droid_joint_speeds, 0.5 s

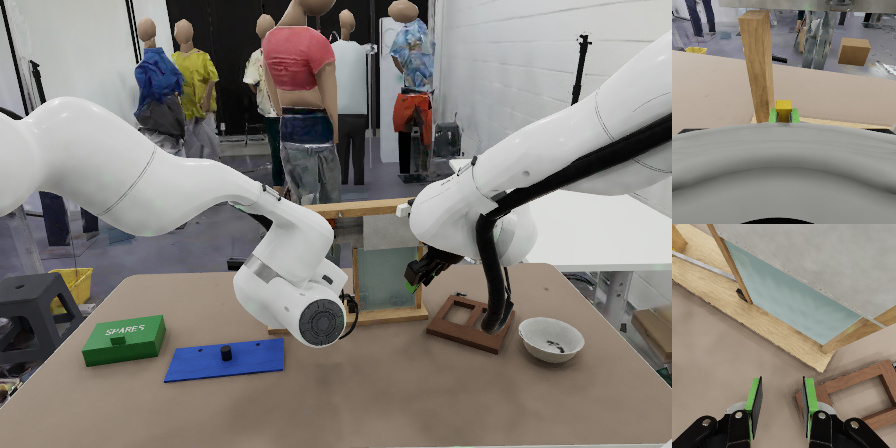R joints 12 -8 13 -143 32 164 -38, 525 -183 128, 43 33 -84, 60 -80 -1, 40. L joints -6 18 -40 -126 106 118 -135, 568 79 92, 90 22 -37, 24 -97 0, 16. Camera -268 -27 581, 93 1 -37, -1 -100 -4

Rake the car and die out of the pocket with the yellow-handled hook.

[0.00, 0.00, 0.00, 0.00, 0.00, 0.00, 0.00, 0.55, 0.12, -0.26, 0.07, -0.26, 0.07, 0.20, -0.13, 1.00]
